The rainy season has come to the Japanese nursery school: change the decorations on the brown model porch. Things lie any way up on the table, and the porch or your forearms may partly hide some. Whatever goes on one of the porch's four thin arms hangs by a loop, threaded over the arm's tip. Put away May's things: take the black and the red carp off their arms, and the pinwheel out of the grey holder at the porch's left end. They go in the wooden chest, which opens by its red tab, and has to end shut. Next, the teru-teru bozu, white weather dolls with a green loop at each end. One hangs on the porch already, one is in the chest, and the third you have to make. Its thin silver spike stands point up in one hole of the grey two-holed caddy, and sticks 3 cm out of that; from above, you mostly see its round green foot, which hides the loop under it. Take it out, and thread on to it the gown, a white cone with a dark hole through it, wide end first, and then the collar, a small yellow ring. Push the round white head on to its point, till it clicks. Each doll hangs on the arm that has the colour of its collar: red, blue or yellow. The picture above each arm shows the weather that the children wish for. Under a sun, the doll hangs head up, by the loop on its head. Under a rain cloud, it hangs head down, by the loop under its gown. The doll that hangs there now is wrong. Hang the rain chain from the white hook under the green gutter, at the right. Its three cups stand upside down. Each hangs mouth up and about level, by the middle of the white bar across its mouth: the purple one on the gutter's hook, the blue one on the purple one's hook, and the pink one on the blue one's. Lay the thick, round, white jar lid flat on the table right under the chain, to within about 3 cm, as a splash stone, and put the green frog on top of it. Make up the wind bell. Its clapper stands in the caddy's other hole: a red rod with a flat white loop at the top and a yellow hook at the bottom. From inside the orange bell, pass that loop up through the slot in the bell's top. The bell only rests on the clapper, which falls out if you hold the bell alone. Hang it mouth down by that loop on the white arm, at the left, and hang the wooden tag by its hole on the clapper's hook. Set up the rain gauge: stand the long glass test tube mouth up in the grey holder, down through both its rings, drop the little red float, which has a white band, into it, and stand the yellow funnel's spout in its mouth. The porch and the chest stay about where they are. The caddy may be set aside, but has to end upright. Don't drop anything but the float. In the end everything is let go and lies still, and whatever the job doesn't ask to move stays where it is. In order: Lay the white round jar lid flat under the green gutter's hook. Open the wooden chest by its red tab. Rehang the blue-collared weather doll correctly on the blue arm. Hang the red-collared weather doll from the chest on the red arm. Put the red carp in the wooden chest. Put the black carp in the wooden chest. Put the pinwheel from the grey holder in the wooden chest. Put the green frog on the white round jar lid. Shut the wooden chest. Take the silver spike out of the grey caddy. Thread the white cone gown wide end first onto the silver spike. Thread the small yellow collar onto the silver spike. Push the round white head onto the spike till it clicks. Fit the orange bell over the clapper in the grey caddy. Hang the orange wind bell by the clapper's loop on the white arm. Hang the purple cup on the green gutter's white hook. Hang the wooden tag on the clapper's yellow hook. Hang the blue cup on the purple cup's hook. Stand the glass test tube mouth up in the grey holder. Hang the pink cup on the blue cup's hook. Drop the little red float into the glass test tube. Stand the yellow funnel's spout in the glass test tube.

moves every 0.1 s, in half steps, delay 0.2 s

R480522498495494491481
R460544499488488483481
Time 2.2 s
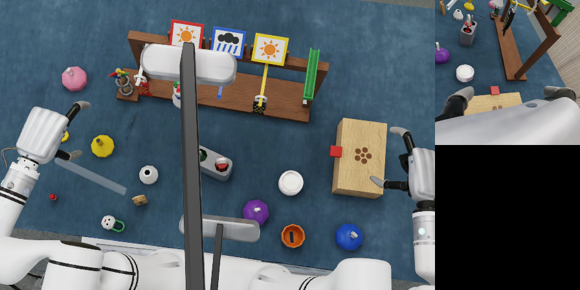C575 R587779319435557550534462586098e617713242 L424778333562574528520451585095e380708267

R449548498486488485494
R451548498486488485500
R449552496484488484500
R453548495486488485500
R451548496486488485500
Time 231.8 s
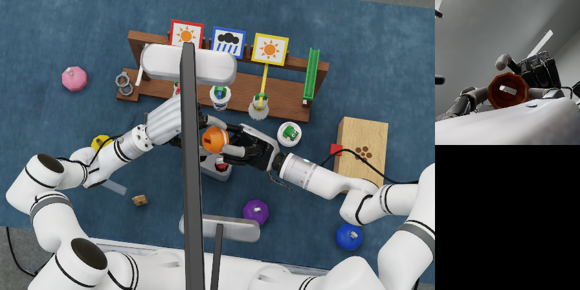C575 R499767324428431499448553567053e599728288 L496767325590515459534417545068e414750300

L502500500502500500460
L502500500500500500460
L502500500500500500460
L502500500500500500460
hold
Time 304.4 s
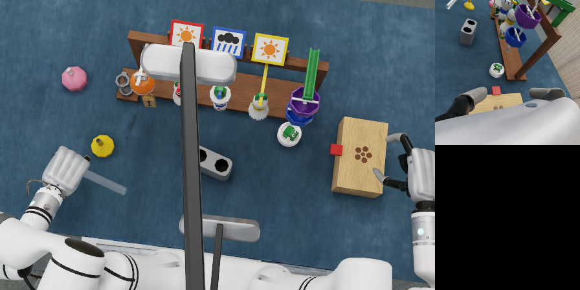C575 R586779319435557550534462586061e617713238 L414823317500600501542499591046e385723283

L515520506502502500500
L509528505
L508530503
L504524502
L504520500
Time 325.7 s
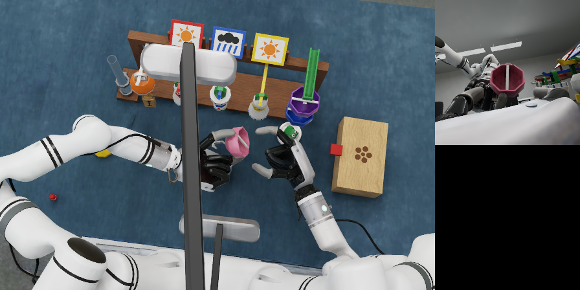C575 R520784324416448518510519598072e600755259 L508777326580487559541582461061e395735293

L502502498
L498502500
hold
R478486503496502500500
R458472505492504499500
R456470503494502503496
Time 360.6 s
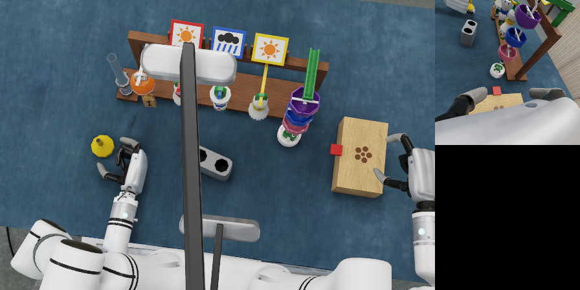C575 R587779319434557550534463586060e617713240 L430832334433551554563500578074e413768272

L485510514
L489508511
L495506507
L497506506502500500490
L497506506500500500490
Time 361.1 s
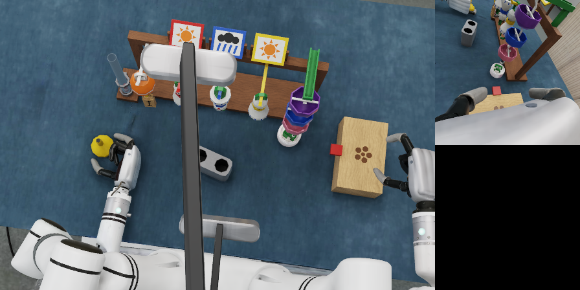C575 R587779319434557550534463586060e617713240 L426834337432550554563500578074e413768272

L495508507
L493508507
L493504507e501502490
L500502504e501502490
hold
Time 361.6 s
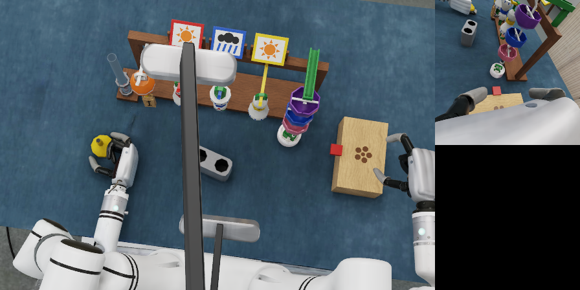C575 R587779319434557550534463586060e617713240 L424835339432550554563500578070e413768272

L500502500500498500460
L500502500500498500460
L502502498500500498460
L502502498500500498460
L500502498500500500460
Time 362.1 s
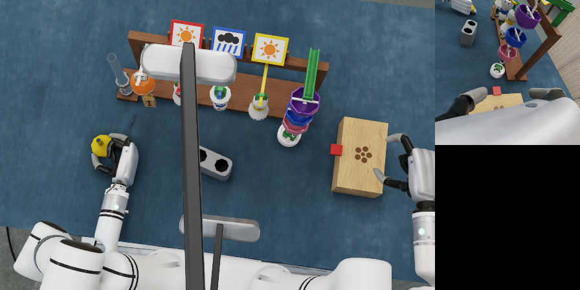C575 R587779319434557550534463586060e617713240 L424835339432550554562500578055e413768271

L500502500
hold
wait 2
L502472500
L502442500
L499430510503500488490
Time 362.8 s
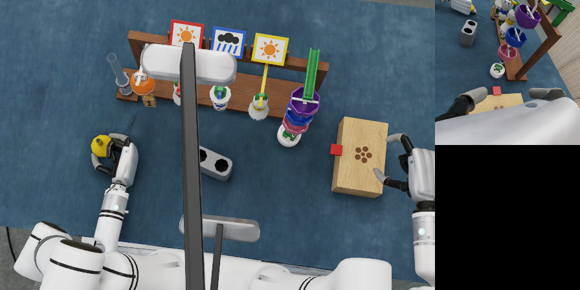C575 R587779319434557550534463586060e617713240 L425834338432550554563501578055e411766272

L502438514503500477490
L506452517503500470490
L510464519502500466490
L508468521504500465490
L508470521504500465490
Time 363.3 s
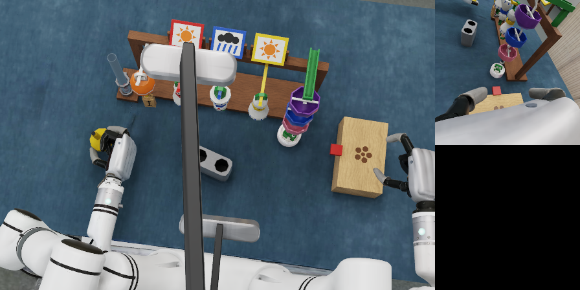C575 R587779319434557550534463586060e617713240 L426822341445564553561487578055e402758276

L508468521502500466490
L510466521502500466490
L508464519504500465490
L508464519504500465490
L506464519502500466490
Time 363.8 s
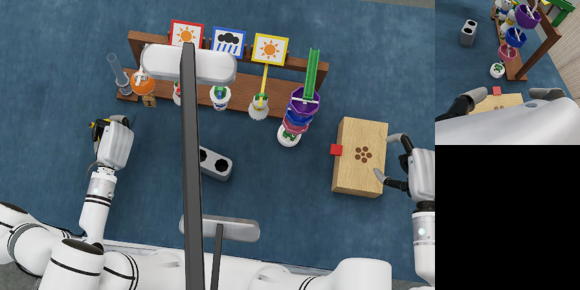C575 R587779319434557550534463586060e617713240 L430816345470579553552467579055e397752278

L506464519502500466490
L506464517502500466490
L506464517502500466490
L506466519502500468490
L506466519502500468490
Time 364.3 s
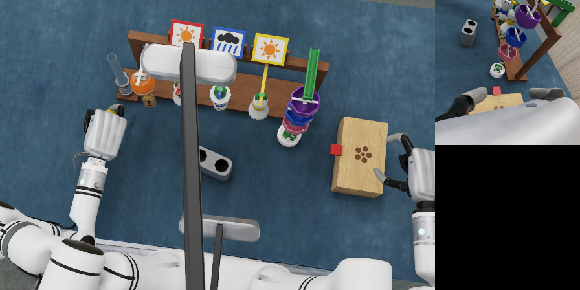C575 R587779319434557550534463586060e617713240 L432808348498585553537452579055e394747279

L506466519502500466490
L504466520502498466490
L504468520502498466490
L504470518502500466490
L502470518502500466490
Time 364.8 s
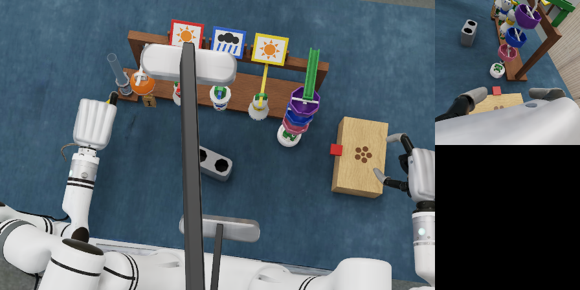C575 R587779319434557550534463586060e617713240 L435801353527581553518442580055e391744279

L500470520502500468490
L500470520502498468490
L500470518500498466490
L500470518500500466490
L498468518500500468490
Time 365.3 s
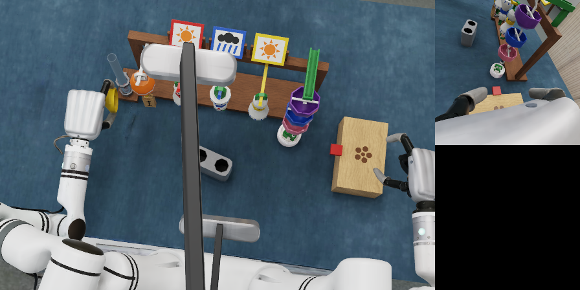C575 R587779319434557550534463586060e617713240 L437794357553567552497440580055e390742279

L498468516500498468490
L500466516502498466490
L500466514502500466490
L498468514500500466490
L496466515500500466490
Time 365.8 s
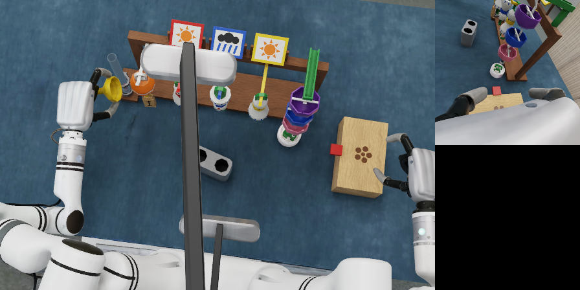C575 R587779319434557550534463586060e617713240 L438786360573545552477445580055e390741279

L496464515500498466490
L496466515500498466490
L496466515502500466490
L496468515502500466490
L494470515500500466490
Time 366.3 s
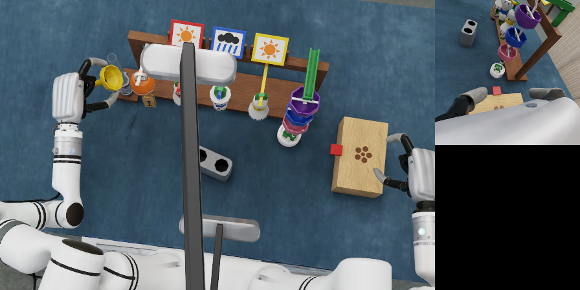C575 R587779319434557550534463586060e617713240 L438778364584518551460457581055e389740279

L496472517500500466490
L496474519500500466490
L498476520500500466490
L502478520500500466490
L503480522500500464490
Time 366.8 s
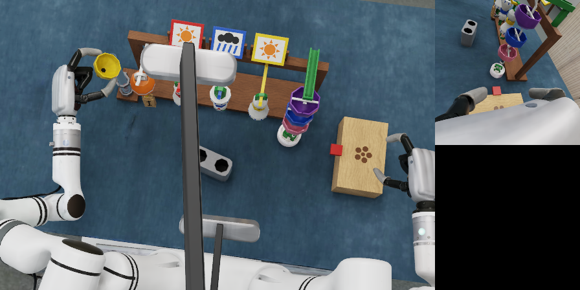C575 R587779319434557550534463586060e617713240 L437772368585490551448474582055e390741279

L501482524500502464490
L501486524501502470490
L502490520501500476490
L502492516501500478490
L501494510501500488490
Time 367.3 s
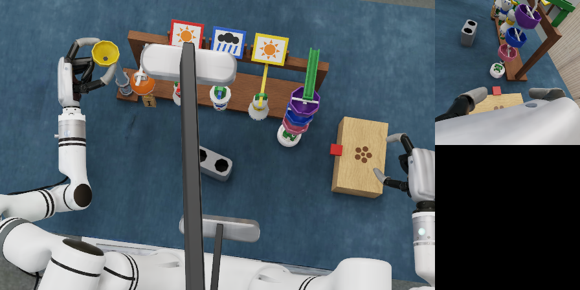C575 R587779319435557550534463586060e617713240 L437768373579464550444492582055e392743281

L501494510501500492490
L499494512500500486490
L502494514500500482490
L502494514500500482490
L501494510501500492490
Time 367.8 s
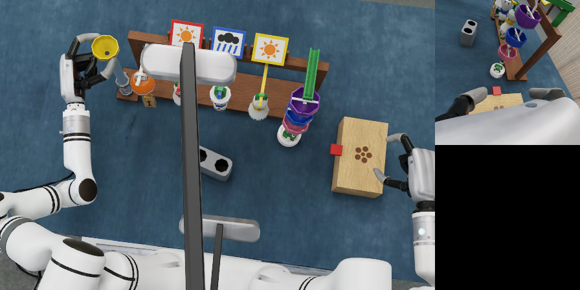C575 R587779319435557550534463586060e617713240 L437768376573453551443501582055e394745282

L500496504
L500496502
L500496502
L500496502
L500494502
L500496500
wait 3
L498510502
L496522504502502502490
L500530502
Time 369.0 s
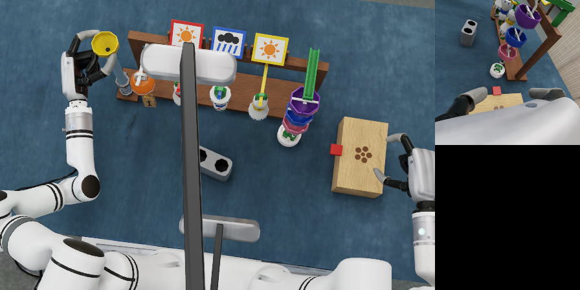C575 R587779319435557550534463586060e617713240 L436767377571450550443502582055e395747283

L504530500
L504526498
L504522498
L502518500
L502510500
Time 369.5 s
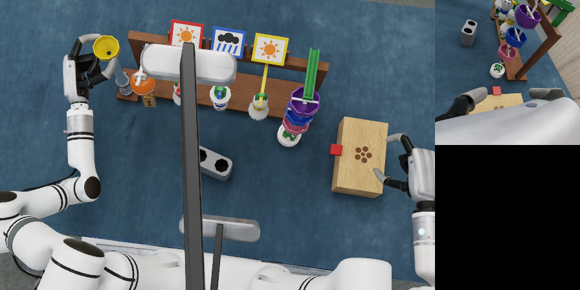C575 R587779319435557550534463586060e617713240 L436774377571451550444501583055e398750283

L502510500
L502514498
L502516498
L502514500
L502508500
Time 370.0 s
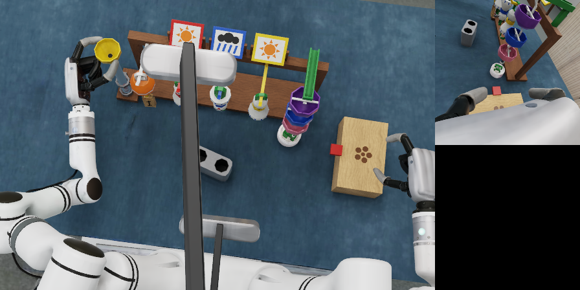C575 R587779319435557550534463586060e617713240 L436777377571451550444501583055e399752283

L502504500
hold
hold
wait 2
L502502498500500498530
L502502498500500500530
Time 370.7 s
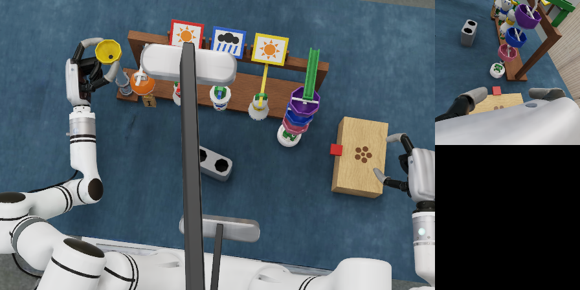C575 R587779319435557550534463586060e617713240 L436778377571451550444501583055e400753283

L500500500500500500521
L498500500500498500506
hold
hold
hold
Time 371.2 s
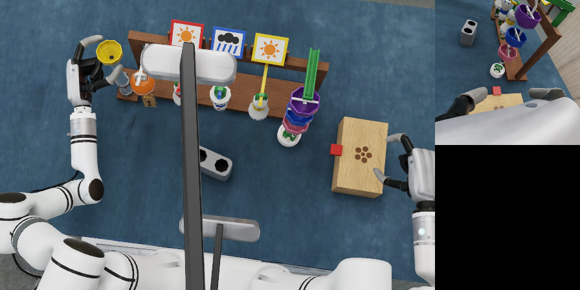C575 R587779319435557550534463586060e617713240 L437778377571450550444501583074e400754282

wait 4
L478516484
L458530471
L467526478
L482506464
L484494446
L478496446
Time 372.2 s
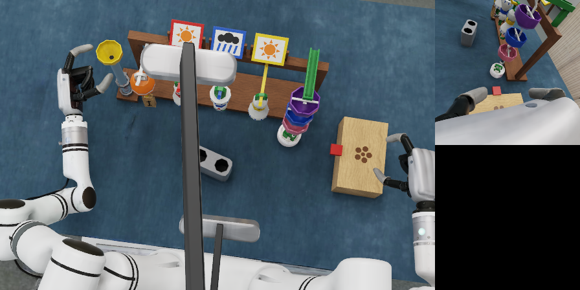C575 R587779319435557550534463586060e617713240 L431782371571450550443502582074e399754278

L485492455
L492490463
L495490470
L497492476
L498494480
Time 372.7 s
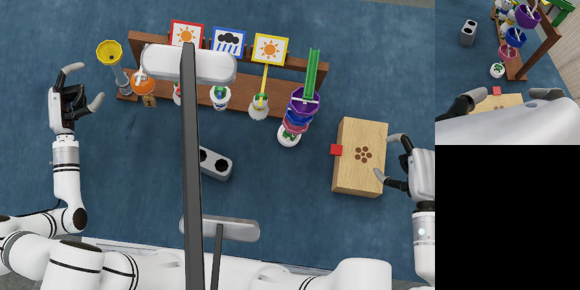C575 R587779319435557550534463586060e617713240 L427780360571450550443502582074e394752272

L498496482
L496496486
L497496488
L498496486
L498496486
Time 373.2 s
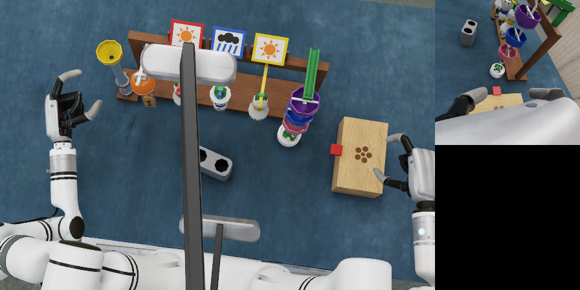C575 R587779319435557550534463586059e617713240 L426779356570450550443502582074e392751269

L499496490
L500498496
hold
hold
hold
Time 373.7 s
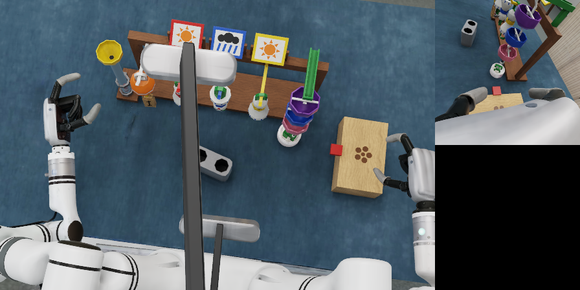C575 R587779319435557550534463586059e617713240 L426778354570450550443502582074e391750268

hold
hold
hold
hold
hold
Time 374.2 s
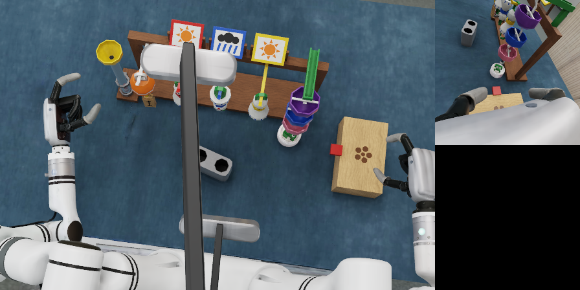C575 R587779319435557550534463586059e617713240 L426778354571450550443502582074e391750268

hold
hold
hold
hold
hold
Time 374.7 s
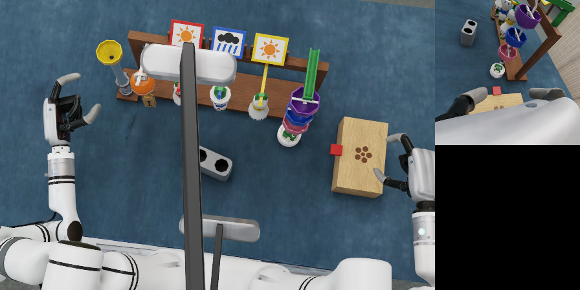C575 R587779319435557550534463586059e617713240 L426778354571450550443502582074e391750268

done
